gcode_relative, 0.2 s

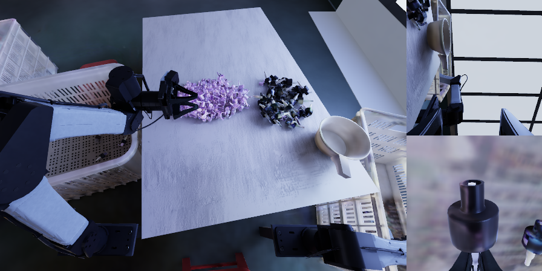R -52 -815 -345, -4 -26 -96, 4 -97 26, 7. L 359 35 199, 0 -100 -1, 1 -1 100, 46. Camera 52 4 572, 46 0 -89, 1 -100 0

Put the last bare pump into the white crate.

T1 G91 G1 X0.3 Y1.0 Z-0.4 A0.0 B-0.3 C0.0 S0.0
T2 G91 G1 X0.0 Y0.0 Z0.0 A0.0 B0.0 C0.0 S46.4
